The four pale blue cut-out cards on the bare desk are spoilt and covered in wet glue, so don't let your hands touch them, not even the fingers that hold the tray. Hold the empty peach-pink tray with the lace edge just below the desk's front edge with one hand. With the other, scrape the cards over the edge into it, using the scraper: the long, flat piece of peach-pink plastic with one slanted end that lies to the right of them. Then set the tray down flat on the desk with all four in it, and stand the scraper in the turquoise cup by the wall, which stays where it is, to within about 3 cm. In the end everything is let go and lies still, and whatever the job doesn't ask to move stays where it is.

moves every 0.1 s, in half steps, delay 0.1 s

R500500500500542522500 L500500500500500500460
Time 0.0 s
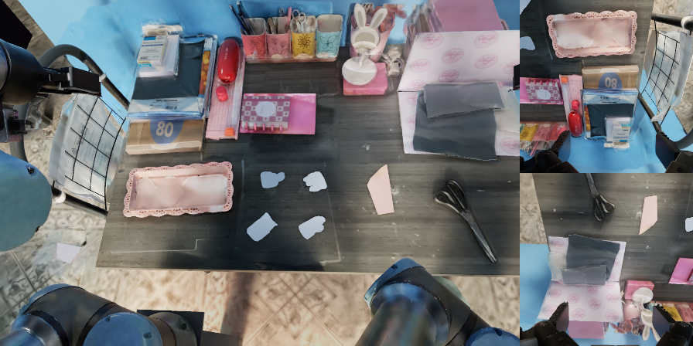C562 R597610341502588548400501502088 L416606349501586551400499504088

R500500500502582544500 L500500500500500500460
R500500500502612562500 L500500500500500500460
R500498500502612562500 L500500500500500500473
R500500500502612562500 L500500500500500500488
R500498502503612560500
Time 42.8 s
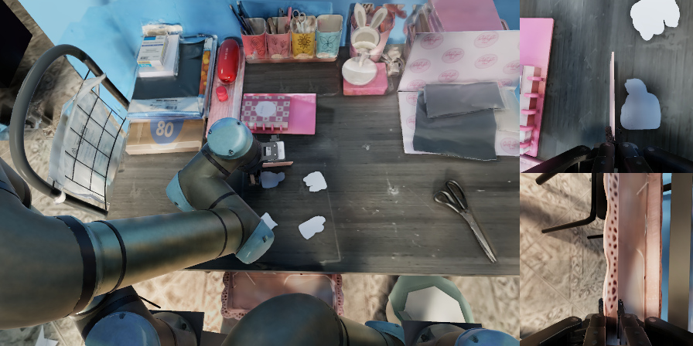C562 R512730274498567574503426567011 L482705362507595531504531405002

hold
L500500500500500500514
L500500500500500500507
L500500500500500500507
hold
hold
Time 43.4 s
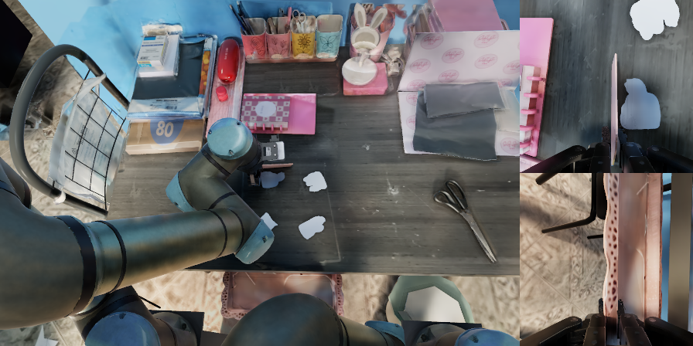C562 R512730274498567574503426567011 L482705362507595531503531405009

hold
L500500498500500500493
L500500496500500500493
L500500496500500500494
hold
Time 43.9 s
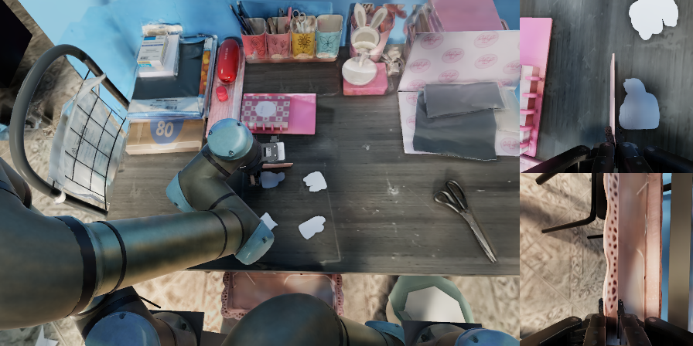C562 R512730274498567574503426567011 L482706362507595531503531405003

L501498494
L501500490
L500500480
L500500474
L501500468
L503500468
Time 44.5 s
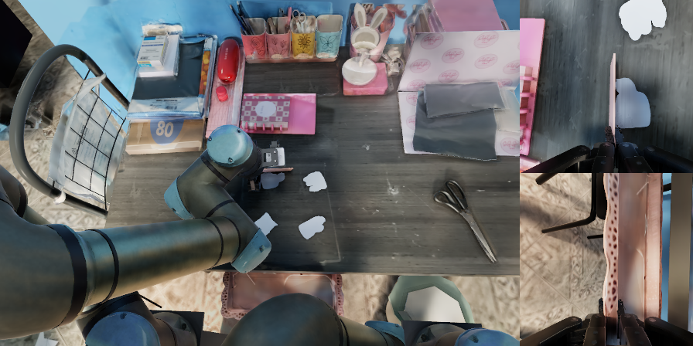C562 R512730274498567574503426567011 L482706358507595531503531405003

L501500466
L501500466500502500497
L500500474
L500500476
L500500474
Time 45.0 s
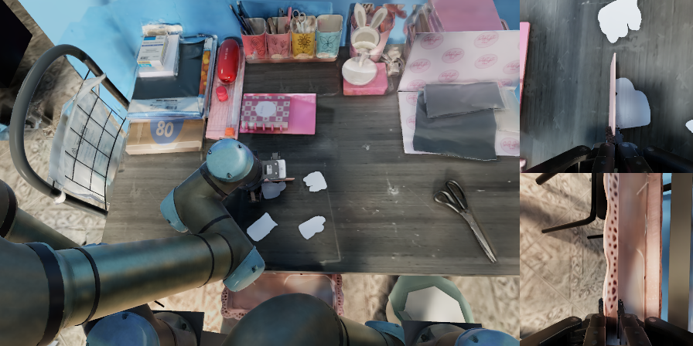C562 R512730274498567574503426567011 L482706351508595531503531405002

L499500468
L501500466
L499500466500502500498
L501500466
L499500468
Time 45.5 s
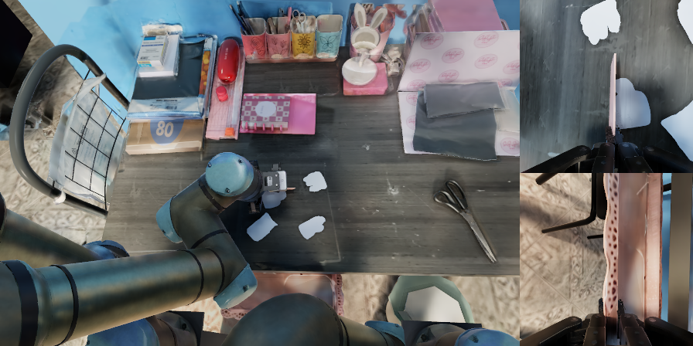C562 R512730274498567574503426567011 L482706344508595531502531405002

L500500478
L500500478
L500500474500502500498
L499500466
L499500466
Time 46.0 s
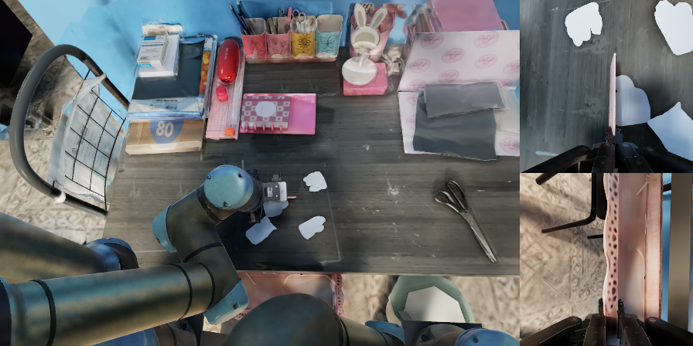C562 R512730274498567574503426567011 L482706338508595531501531405002

L499500466
L501500466
L499500468500502500498
L500500478
L498500478
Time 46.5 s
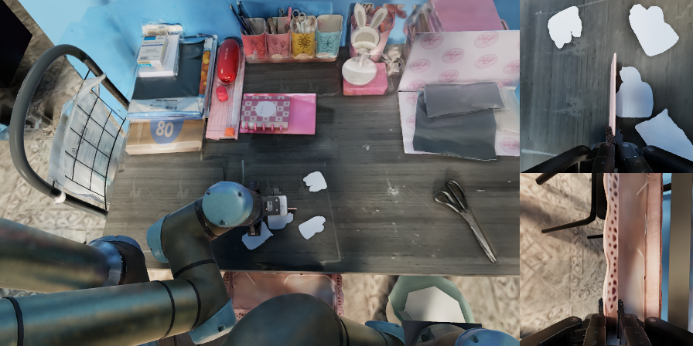C562 R512730274498567574503426567011 L482706331509595531501531405002

L500500474
L499500466
L499500468
L499500468500502500498
L499500468
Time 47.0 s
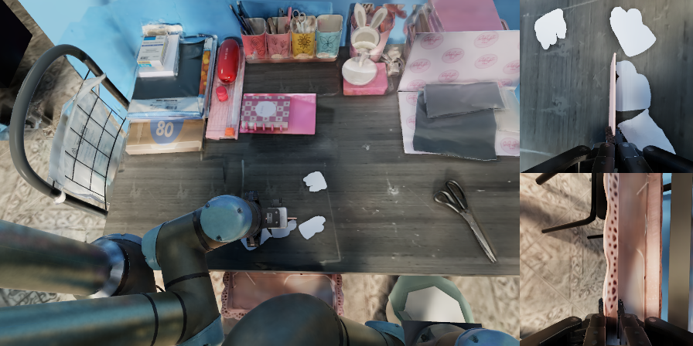C562 R512730274498567574503426567011 L482706324509595531500531405002

L499500466
L500500478
L500500478498502500498
L500500476496502500498
L499498466494502499498
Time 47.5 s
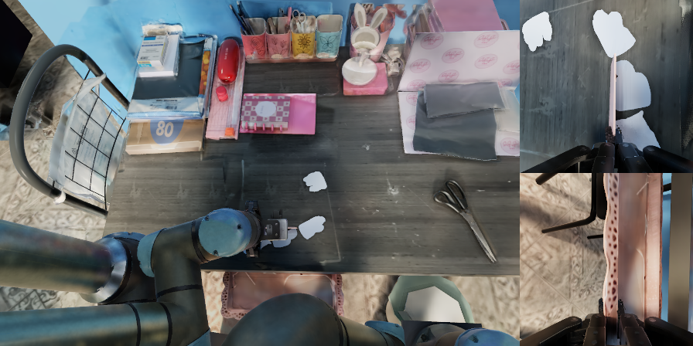C562 R512730274498567574503426567011 L482706318509595530499531405002

L499498466494500501498
L499500466494502501498
L499500466494502499498
L499500470
L499500470494500499498
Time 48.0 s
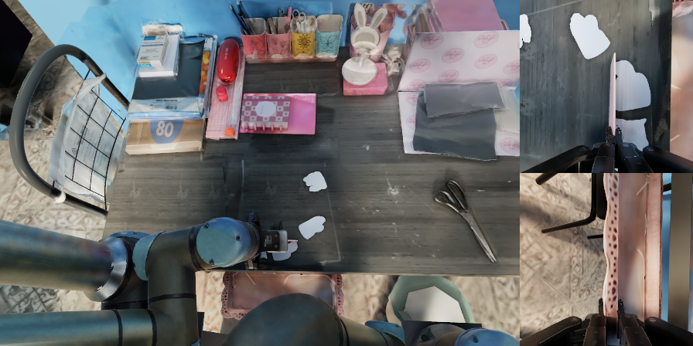C562 R512730274498567574503426567011 L482705311509596526498526404002

L499500470492500501498
L499500466492502501498
L499500464492502501498
L499500466494502499498
L499500468492500499498
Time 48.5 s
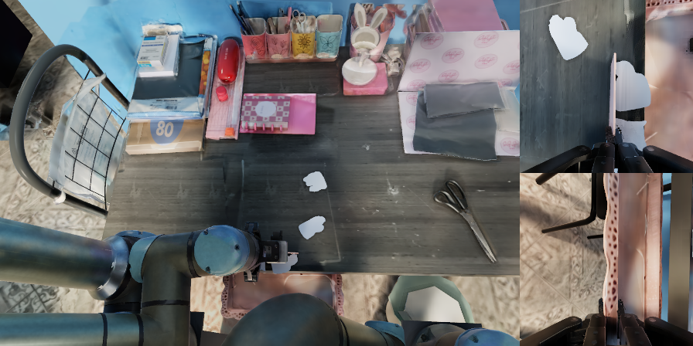C562 R512730274498567574503426567011 L482705303509597521497521402002

L499500472494500499498
L499500472494500501498
L497500468494502501498
L497500466492502501498
L497500466492502499498
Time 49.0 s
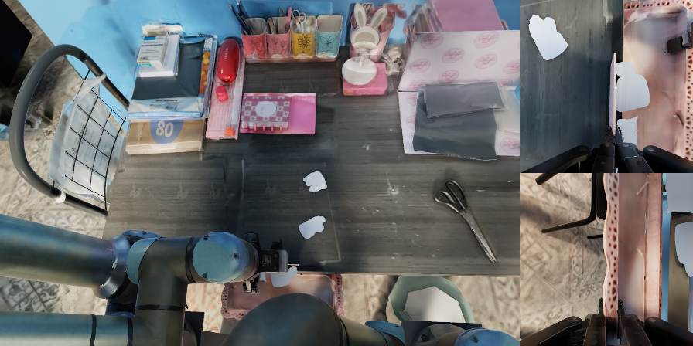C562 R512730274498567574503426567011 L482705297509598517496517402002

L499500468492502499498
L499500466492502499498
L499500472494500501498
L497488484
L498476496
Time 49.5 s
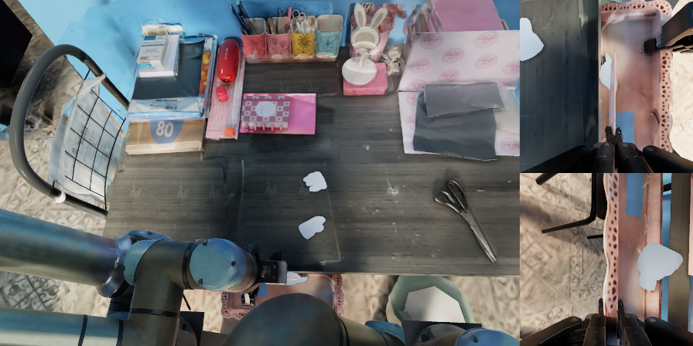C562 R512730274498567574503426567011 L481705290509599510495511401002

L502476500
L501480506496500500498
L503480514494500499498
L502474520492500499498
L502474520492500499498
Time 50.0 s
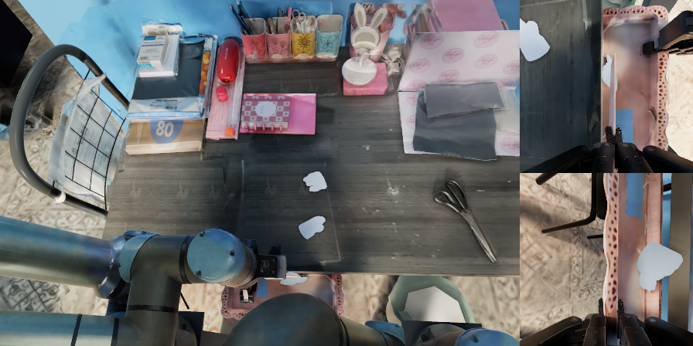C562 R512730274498567574503426567011 L481700291509599508495508400002

L502474520492500499498
L502476520494500501498
L501484512
L500494504
hold
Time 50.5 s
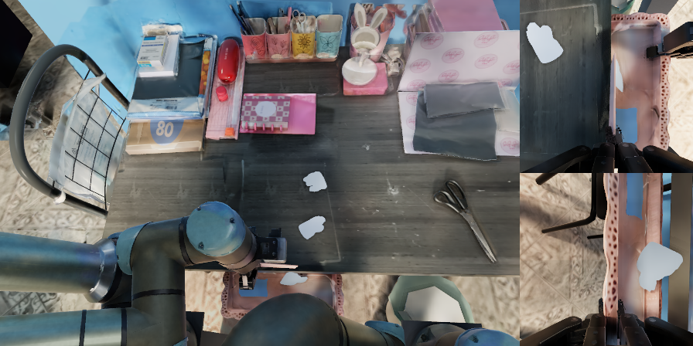C562 R512730274498567574503426567011 L481696295509600503496504400002

hold
hold
L506498503500502498498
L517494510500506498498
L532488521500512496498
L551480533502518496498
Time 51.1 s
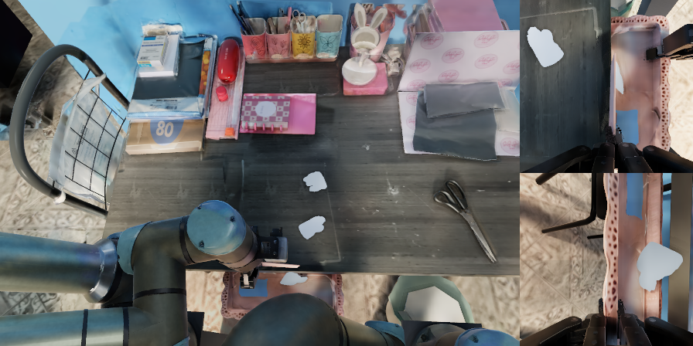C562 R512730274498567574503426567011 L483695296510599503493504400002

L566478544505524494498
L579480557507528493498
L586486574509530491498
L590492589511532491498
L591500601513534493498
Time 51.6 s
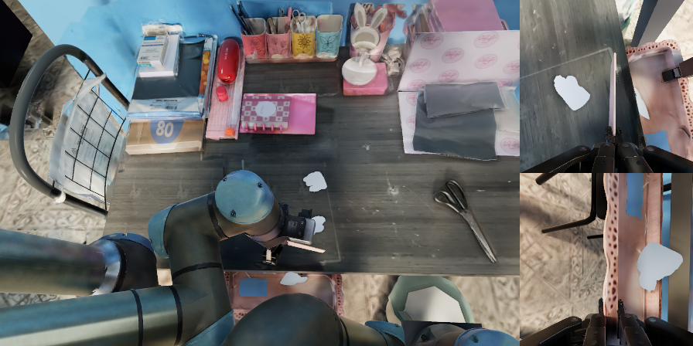C562 R512730274498567574503426567011 L499691308516599506474510404002

L590510611513536493498
L584522618515536493498
L573532623515534493498
L559538622516532495498
L548542617516528497498
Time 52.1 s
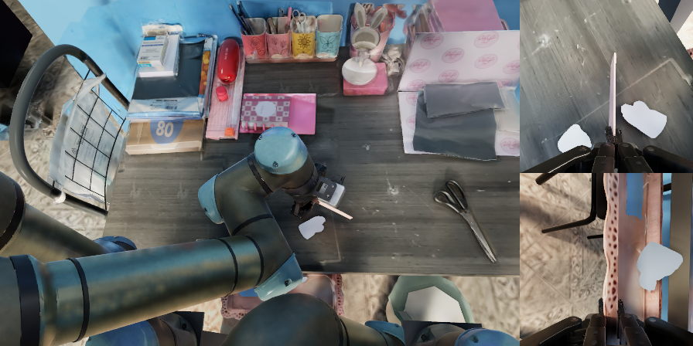C562 R512730274498567574503426567011 L518695334524597511449522417002

L537542604514526499498
L526540589512520499498
L516532568510516499498
L508520541506510499498
L502508518
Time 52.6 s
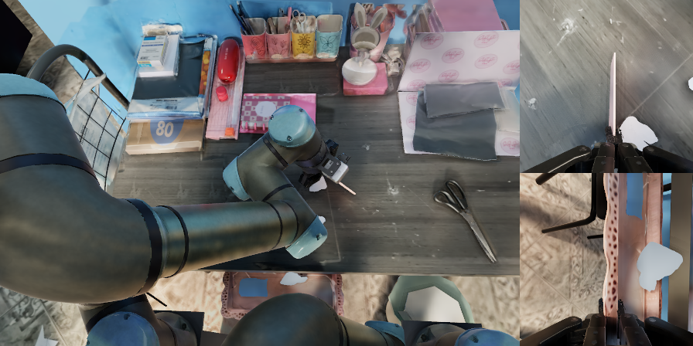C562 R512730274498567574503426567011 L525703354527595516436530429002

L501502506
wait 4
L500504500
L500508500
L498508498
L494508495
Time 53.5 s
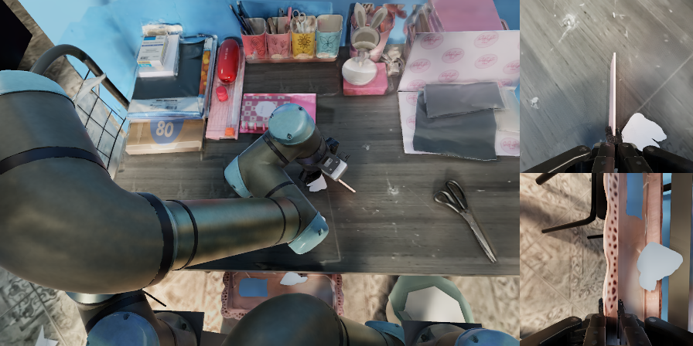C562 R512730274498567574503426567011 L526705356528595516436531430002

L493506491
L493504491
L487502485500498500498
L482498478
L478498474500496500498
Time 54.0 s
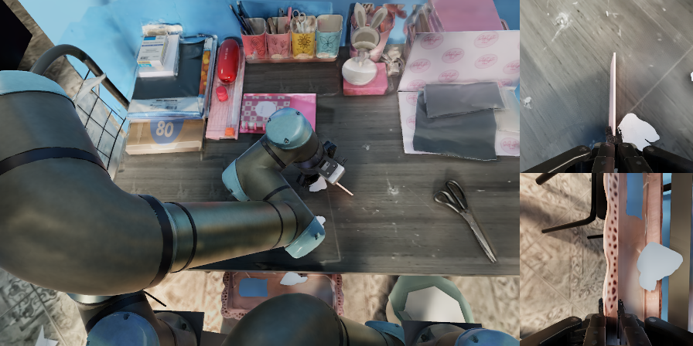C562 R512730274498567574503426567011 L524706354527595516436531430002

L478498474500496500498
L478498476500494500498
L478498474
L478500474
L480500474502498500498
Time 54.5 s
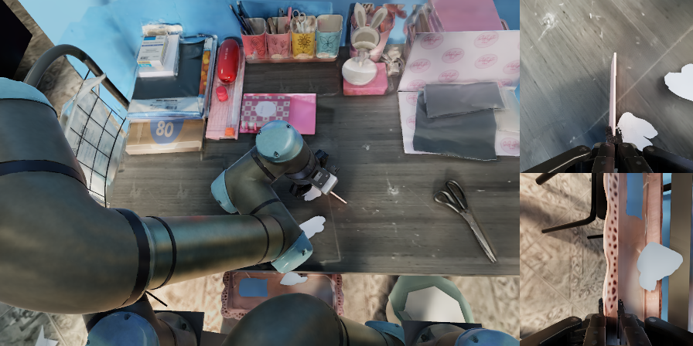C562 R512730274498567574503426567011 L519706348527595517438531428002

L480498474502496500498
L478498474
L478498474500496500498
L478500474
L480500474500496500498
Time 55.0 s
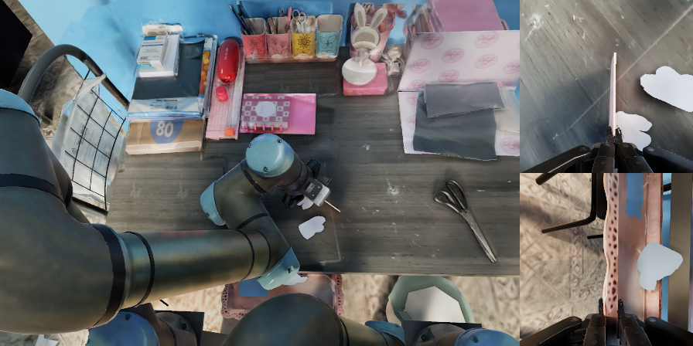C562 R512730274498567574503426567011 L514706342526595518440531427002

L486500483
L486498483
L484498480500498500498
L478498472500496500498
L480500472
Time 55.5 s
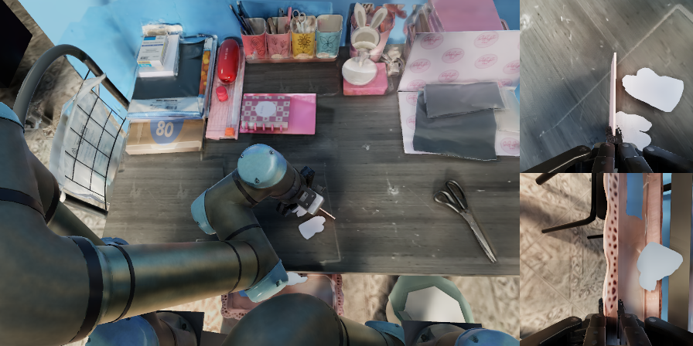C562 R512730274498567574503426567011 L510706338526595519441531425002

L480500472500496500498
L480500474
L480498474500496500498
L486500483
L486500483
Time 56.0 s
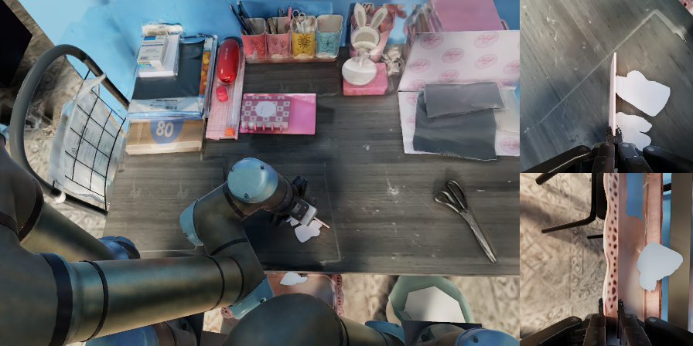C562 R512730274498567574503426567011 L506706332525595519443531424002

L484500478500498500498
L480498472500496500498
L480500472
L480500474500496500498
L480500472
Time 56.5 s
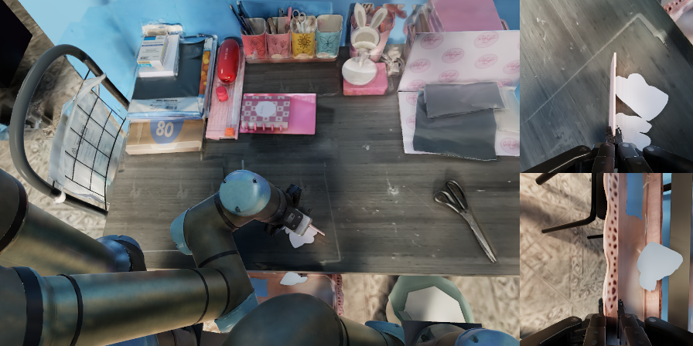C562 R512730274498567574503426567011 L503706327525595520445531423002

L480500472500496500498
L486500481
L486500481500496502498
L486500479
L480500472498496502498
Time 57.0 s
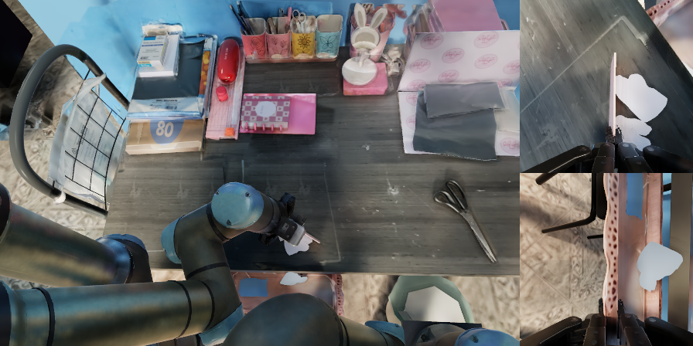C562 R512730274498567574503426567011 L499706321524595520447531421002

L480500472
L480500472498496502498
L483500470
L482500474498496502498
L482498472496496502498
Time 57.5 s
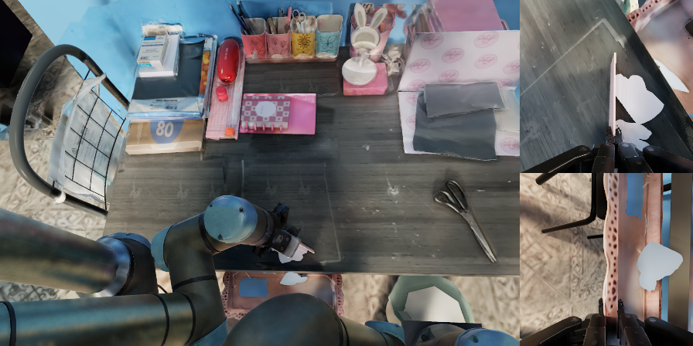C562 R512730274498567574503426567011 L495706315523595520448529419002

L480500472494496503498
L483500470494496503498
L481500470494496503498
L483498470496496504498
L481500470494498503498
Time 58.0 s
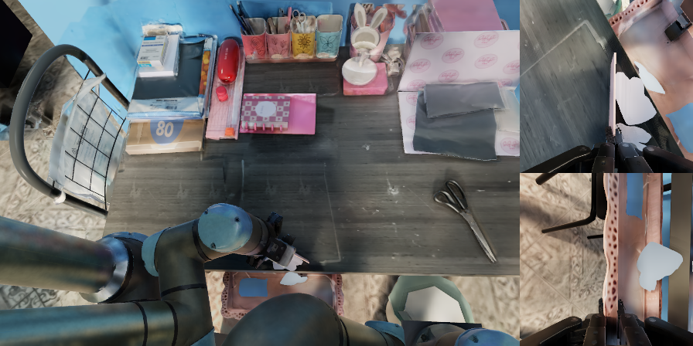C562 R512730274498567574503426567011 L491705309520597516450524417002

L486500477
L484500476494498503498
L484500472496496504498
L483500470494496503498
L483500470494496503498
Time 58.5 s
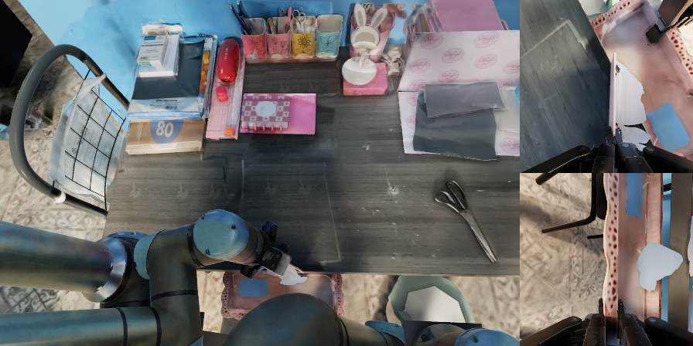C562 R512730274498567574503426567011 L487705303517598512451519415002

L483500470494496503498
L483500468494496503498
L486500475
L486500477496498504498
L484502474494496503498
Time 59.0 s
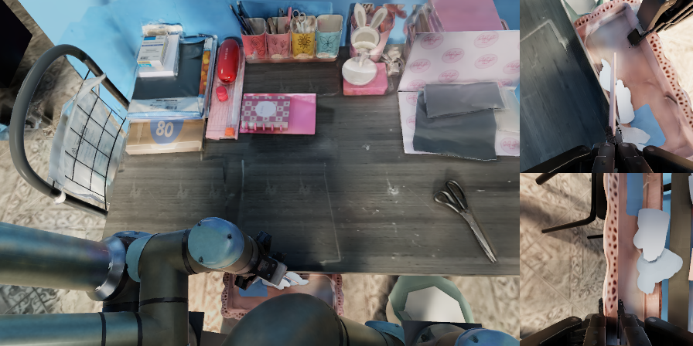C562 R512730274498567574503426567011 L484705297515599509453515413002

L483502470494496503498
L485500468494496503498
L485500468494498503498
L485500470494496503498
L486500475494496501498
